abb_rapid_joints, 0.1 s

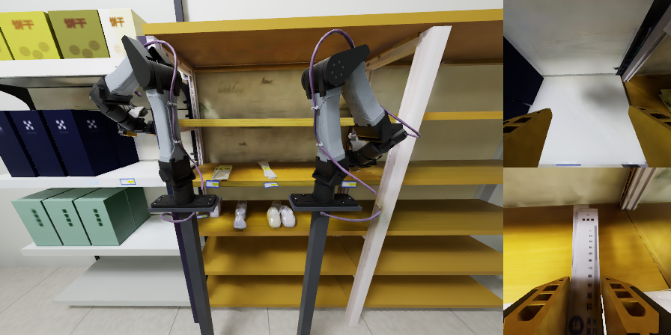R joints -72 73 27 -17 -49 -57, 192 -422 67, 81 -5 -59, -6 -100 1, 35. L joints 64 90 73 -40 48 48, 272 511 209, 83 0 -56, 1 -100 1, 93. Camera -445 -4 264, 95 2 -31, 1 -100 -2
T_ROB_R: MoveAbsJ [-71.9,73.5,27.3,-17.0,-48.6,-56.7], vmax, fine, tool0;
T_ROB_R: g_MoveTo 35.1;
T_ROB_L: MoveAbsJ [64.2,89.6,72.7,-40.0,48.3,48.1], vmax, fine, tool0;
T_ROB_L: g_MoveTo 93.0;

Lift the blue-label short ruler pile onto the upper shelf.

T_ROB_R: MoveAbsJ [-74.0,66.1,23.1,-16.1,-46.5,-51.7], vmax, fine, tool0;
T_ROB_R: g_MoveTo 0.0;
